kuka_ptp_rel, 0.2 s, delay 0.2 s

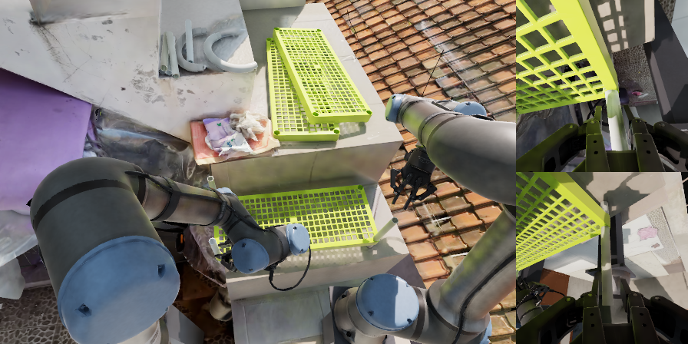R joints -102 -107 -106 -107 104 9, 298 -444 218, -68 39 -62, -49 -87 -2, 29. L joints -142 -104 -133 -67 122 36, 175 98 107, 13 70 -70, -99 16 -2, 29. Camera -153 -29 1019, 57 2 -82, 3 -100 0

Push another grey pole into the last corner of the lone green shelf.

R: GRIP(28.8)
L: PTP_REL {A1 -1.53, A2 1.54, A3 3.16, A4 -5.55, A5 -0.85, A6 -1.50}
L: GRIP(47.8)
